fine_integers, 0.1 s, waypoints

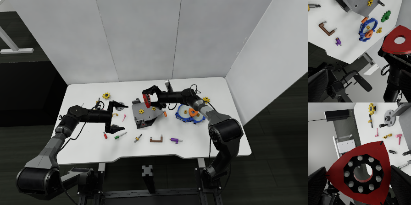R 359 -7 250, 28 89 -37, -20 -32 -92, 86. L 236 113 266, 23 -80 -56, 76 -21 61, 99. Camera -154 -43 970, 56 1 -83, -2 -100 -2
35863,-719,25046,-19121,3893,-1360,8575,23636,11276,26634,19007,10568,-2638,9940

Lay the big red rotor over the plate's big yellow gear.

33133,-160,26284,-17816,4638,-733,4456,28929,7565,26802,15768,12810,-6243,9940
